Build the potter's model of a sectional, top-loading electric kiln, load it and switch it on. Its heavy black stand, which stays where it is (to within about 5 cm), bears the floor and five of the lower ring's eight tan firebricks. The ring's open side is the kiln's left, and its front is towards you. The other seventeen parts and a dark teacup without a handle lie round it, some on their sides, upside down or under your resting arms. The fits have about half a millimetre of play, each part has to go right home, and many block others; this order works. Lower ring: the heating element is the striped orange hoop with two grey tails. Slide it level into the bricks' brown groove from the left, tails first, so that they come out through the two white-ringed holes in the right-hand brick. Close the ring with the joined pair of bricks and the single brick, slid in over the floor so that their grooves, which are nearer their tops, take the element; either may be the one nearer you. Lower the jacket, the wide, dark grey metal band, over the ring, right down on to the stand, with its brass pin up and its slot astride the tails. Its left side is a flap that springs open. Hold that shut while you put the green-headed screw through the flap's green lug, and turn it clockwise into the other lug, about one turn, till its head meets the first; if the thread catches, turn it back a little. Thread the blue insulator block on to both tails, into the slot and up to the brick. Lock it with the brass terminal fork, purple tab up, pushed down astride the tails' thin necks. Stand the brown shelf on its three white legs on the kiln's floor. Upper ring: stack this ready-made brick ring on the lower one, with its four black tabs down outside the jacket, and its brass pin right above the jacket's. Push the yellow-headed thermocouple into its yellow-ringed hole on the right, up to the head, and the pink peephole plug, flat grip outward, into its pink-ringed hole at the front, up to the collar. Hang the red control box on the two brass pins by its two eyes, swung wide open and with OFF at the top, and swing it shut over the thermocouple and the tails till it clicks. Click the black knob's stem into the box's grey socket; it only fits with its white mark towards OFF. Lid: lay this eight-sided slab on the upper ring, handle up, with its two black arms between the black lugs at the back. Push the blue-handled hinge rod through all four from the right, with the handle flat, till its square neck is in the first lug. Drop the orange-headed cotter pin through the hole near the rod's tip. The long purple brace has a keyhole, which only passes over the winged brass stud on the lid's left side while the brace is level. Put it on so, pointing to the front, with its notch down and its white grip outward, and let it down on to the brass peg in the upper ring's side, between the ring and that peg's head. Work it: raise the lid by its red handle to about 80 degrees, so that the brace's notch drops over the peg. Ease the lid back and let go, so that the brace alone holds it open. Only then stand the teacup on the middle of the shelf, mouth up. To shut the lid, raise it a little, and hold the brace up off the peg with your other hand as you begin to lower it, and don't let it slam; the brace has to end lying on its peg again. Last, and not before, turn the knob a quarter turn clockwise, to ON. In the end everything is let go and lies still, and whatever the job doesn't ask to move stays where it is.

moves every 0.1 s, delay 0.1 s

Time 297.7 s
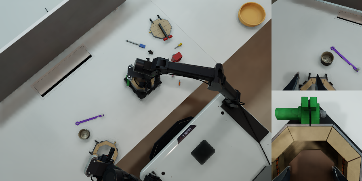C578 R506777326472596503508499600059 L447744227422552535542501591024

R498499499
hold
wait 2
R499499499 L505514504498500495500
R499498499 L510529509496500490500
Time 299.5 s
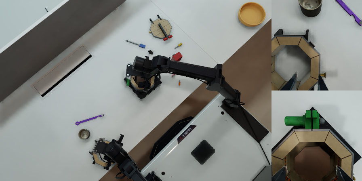C578 R504771326470595503508499600070 L462781238455586523545499589029

R519479500500498508500 L508523504496500493500
R528480501500497516500 L504509501499500497500
R528481503500496522500
R523482505501496523500 L501501499
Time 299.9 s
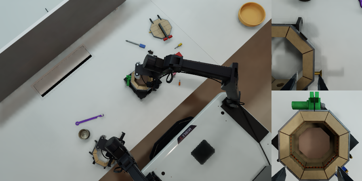C578 R514765325460592502507501600070 L464787240461590520545500589029

R524483503501496523500 L501501498
R525483502500495522500 L501501498
R525482502500495522500 L501501498
R526483502501495522500 L501501498
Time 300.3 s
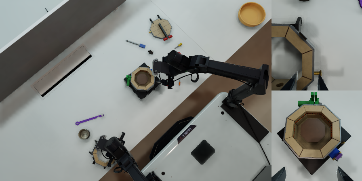C578 R526760326438578499503503600070 L464787240462590520545499589029

R527484502501495522500 L501501498
R527483501501495522500 L501502498
R528483501501495522500 L501502499
R528483500501495522500
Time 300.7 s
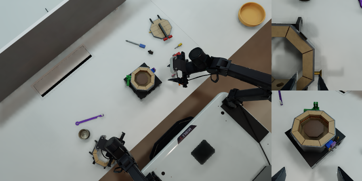C578 R538755326420559497498503600070 L464787239462590520545499589029

R526484500501495520500
R522486499501495517500
R518488499501495514500
R510492498501497509500
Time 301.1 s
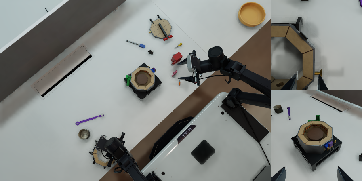C578 R548750327408539494494502600070 L464787239462590520545499589029

R508494498501497507500
R509495500501498507500
R510495500501498507500
R508495499501498506500
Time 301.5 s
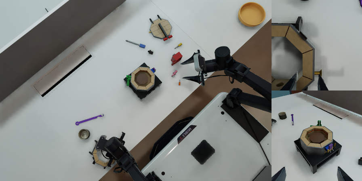C578 R552748327405531492492501600070 L464788239462590520545499589029

R507496499501498506500
R507497499501498505500
R507496500501498505500
R506497500500498505500
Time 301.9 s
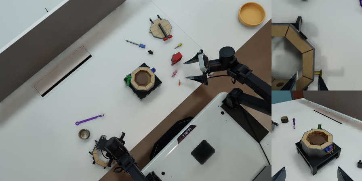C578 R555746327404525491491500600070 L464788239462590520545499589029

R503498499500498503500
R500499499
R500499499
hold
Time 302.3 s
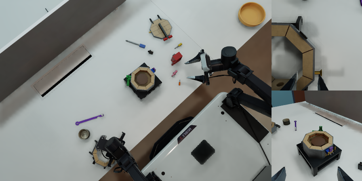C578 R556746327403523490490500599070 L464788239462590520545500589029

L497507501
L494514502
L492515503
L492509504501500502500
L493506505
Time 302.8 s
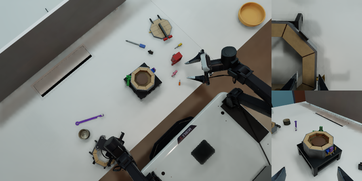C578 R556746326403522489489500599070 L463793239462591518544500590029

L494506504
L494506503
L494505503
L494505503
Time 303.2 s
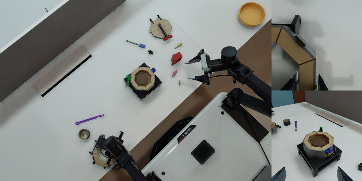C578 R556746326403522489489500599070 L462796240462591518544500590029

L495505503
L496503502
L497500502
L498499502
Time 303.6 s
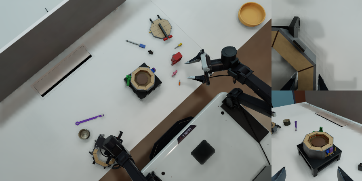C578 R556746326403522489489500599070 L461798241462590518544501590029

L499499502
L499499502
L499499501
L498499502
L498499502
L498498502
L499498502
L499498502
L498498502
L498498502
L499498502
L499498502
L498498502
L498498502
L499498502
L499498502
L499498502
L499498502
L499499502
L499499502
L499499501
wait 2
L499499501501500500479
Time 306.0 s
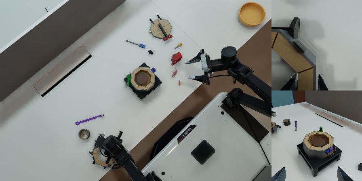C578 R556746326403522489489500599070 L460798241461590518544501590029

L499499501501500500479
L499499501500500500489
L499499500500500500491
L500499500500500500491
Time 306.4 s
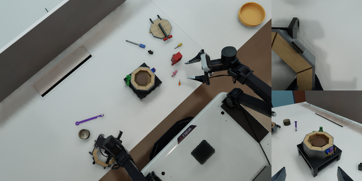C578 R556746326403522489489500599070 L460798241461590519544500590019

L500499500500500500491
L499499500
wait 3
R495501499493502498500 L500485501
R490501497485503495500 L501471502501500499490
R487501498481504493494 L506467511507501495490
R488501499480505492494 L513472519512501491490
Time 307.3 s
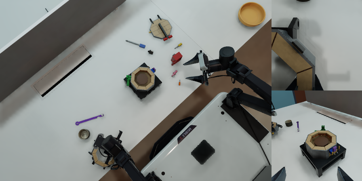C578 R553746325404524487491514599068 L461790243464591522545497589019

R488503498479505492493 L519477524514502487490
R488502497479505492500 L520476526515502486490
R493501499486504494500 L513483519511501491490
R493501500486504494495 L513483519511501491490
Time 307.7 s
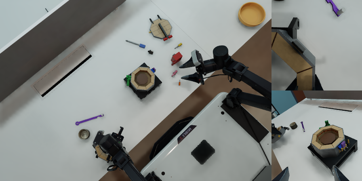C578 R549747324405529485496535594061 L467783250478591536545477586019

R490501498484504494500 L516479522512502489490
R492501499488503495500 L513482519511502491490
R492501499487504495500 L514482520512502491490
R490501498484504494500 L516479522513502489490
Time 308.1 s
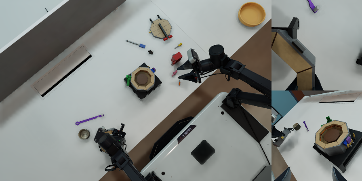C578 R546747323407532483501550586057 L472777256489588547542461582019

R493500499487503495500 L513480520511502491490
R493500499487504494493 L514479522512502490490
R490500497484504493493 L517477523513502488490
R492501498487503495500 L514480520512502490490
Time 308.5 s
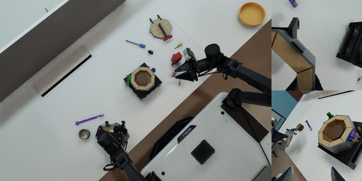C578 R543747322408534480508565576052 L477770263500582558537447576019

R493501499487503495500 L515478521513503490490
R491500497484503494500 L516475525514503489490
R493500497487502495500 L513478522513503491490
R492500496486503495493 L514476523514503490490
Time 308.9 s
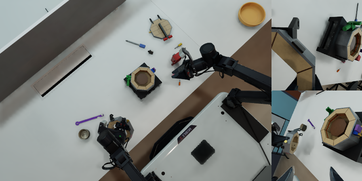C578 R539748321410537477515576563050 L482764270511573568530433567019

R490499496484503494493 L517473525515502488490
R492499497488502496500 L514477521513502491490
R492500496486502495500 L515474522515503490490
R490499495483502494500 L517472525516503488490
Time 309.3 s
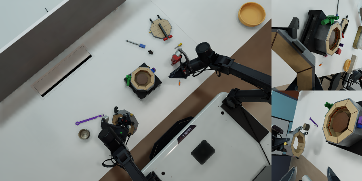C578 R536748320411538473522585548044 L487757277520562576522421558019

R493499496487502496500 L515476520514504491490
R493499496486502495492 L517475521514504490490
R489499496484503494492 L518474524516504487490
R492499497488502496500 L515478518513504490490
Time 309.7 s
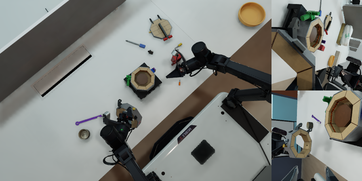C578 R533748319413538469528591531038 L492751285527547584512412546019

R492498496487502496500 L516476519514504490490
R489497496484503495500 L518474523516504488490
R492497497488502496500 L523470527519505486490
R497497499494501499500 L523468527520505486490
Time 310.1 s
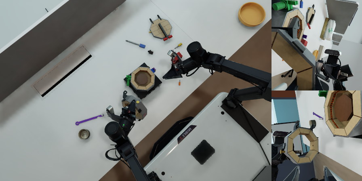C578 R530749318414538465535593514036 L498745293534530589499405532019

R499496499 L522469527521504486490
R499497499 L521470526521504486490
L513476515515503491490
L510478512513502492490
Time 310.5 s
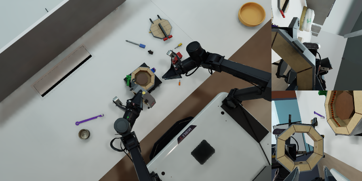C578 R529748317414537464536593511036 L506738302541505591482403514019

L511480514513501492490
L513483514513502492490
L509484508510501496490
L506484506510501497490
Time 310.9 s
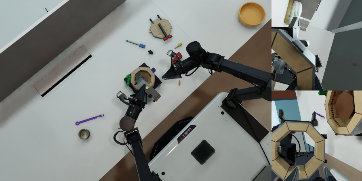C578 R529748317414537464536593510036 L510734308543491590472404504019

L505486506510500496490
L506487506509500496490
L506485505509500497490
L505486504508500497490
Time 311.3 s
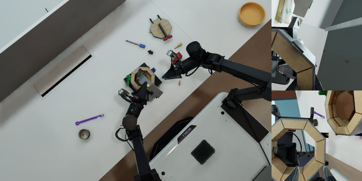C578 R529748317414537464536593510036 L512733311542483589466406498019

L504487505508500497490
L505485504509500497490
L503486503508500498490
L502487500506500500490
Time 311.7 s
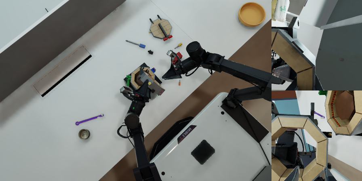C578 R529748317414537464536593510036 L514732313542478588462408495019

L500488498505500501490
L500489498505499501490
L501489498505500501490
L501489498505500501490
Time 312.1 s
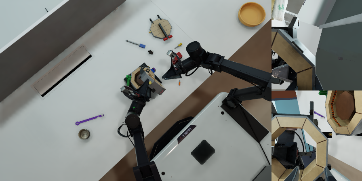C578 R529748317414537464535593510036 L514732313542477588462408494019

L501490498504500501490
L501490498504500501490
L501490499504500500490
L501490499504500500490
L501490498504500501490
L501490498504499501490
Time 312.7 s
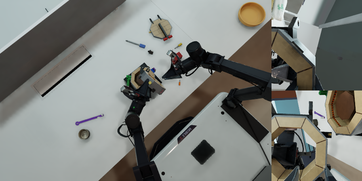C578 R529748317414537464535593510036 L514732313542476588461408493019

L501490498504499501490
L500491498504499501490
L500491498504499501490
L501491498504500501490
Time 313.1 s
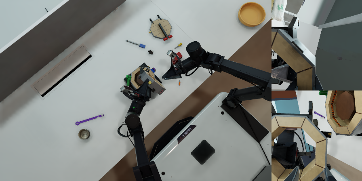C578 R529748317414537464535593510036 L514732313542476588461408493019

L500491498504500501490
L501490498504500501490
L502490498504500501490
L501491498504500501490
L501491498504500501490
L501491498504500501490
L501491498504500501490
L501490498504500501490
L502490498504500501490
L501492498503500501490
L501492498503500501490
L501493498503500501490
R494508498499500500500 L501493498503500501490
R489515496497499500500 L501492498503500501490
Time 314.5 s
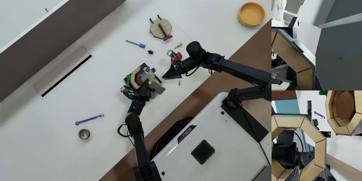C578 R529748317414536464535593511036 L514731313542476588462408493019

R490515497 L501492498503500501490
R491512497 L501492498503500501490
R490509496 L501492498503500501490
R489511496 L501493498503500501490
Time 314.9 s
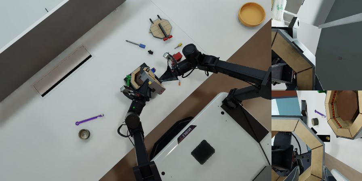C578 R525751315414535462534594509036 L514731313542476588462408493019

R492510498499502498500 L500493498503500501490
R493508499 L500495499
R493508500 L501496499
R493508499 L501497499
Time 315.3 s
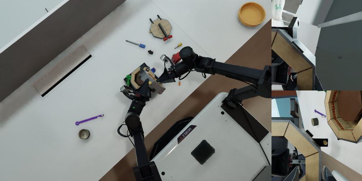C578 R522753314415535461535593508036 L514730313542474587462408491019

R493507499 L501497499
R493506499 L501497499
R496505501 L501497499
R498503502 L501497499
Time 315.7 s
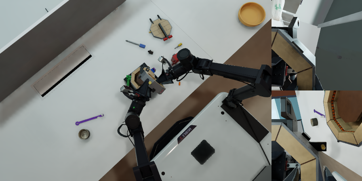C578 R520755312415535461535593507036 L514730313542474587462408491019

R499503503 L500497499
R499503503 L500497499
R499503503 L501497499
R499503503 L501497499
R499503503 L501497499
R499502502 L501498499
L500498500
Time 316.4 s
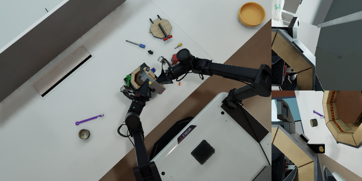C578 R519756313415536462536593507036 L514730313542474587462408491019

hold
hold
hold
hold
R500500500500500500472
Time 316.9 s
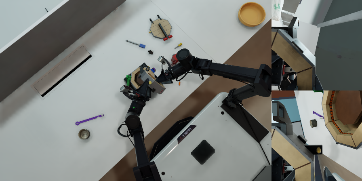C578 R519756313415536462536593507036 L514729313542474587462408490019

R500500500500500500472
R501502500500500500485
R502503500500500499490
R501503500500500499490
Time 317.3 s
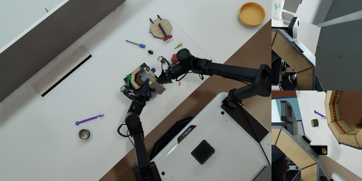C578 R519755313414535462534594508019 L514730313542474587463408491019

R501503500500500499490
R502503500
R502503500
R501503500
R501503500
R502503500
R502503500
R501503500
R501503500
R502503500
R502504500
R502503500
R502504500
R502504500
R502503500
R502503500
R502504500
R502504500
R502503500
R502503500
R502504500
R502504500
R502503500
R502504500
R502504500
R502504500
R502503500 L500500500500499500515
R502503500 L500500500500499500515
R502504499 L500502500500500500510
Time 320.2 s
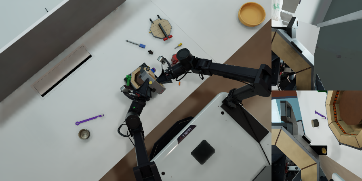C578 R519755313414535462534594508019 L514728313541472587462408489028

R501503498 L503505499
R501503499 L503505499498502501500
R502503499 L503506500498502501500
R502503499 L503506500498502501500
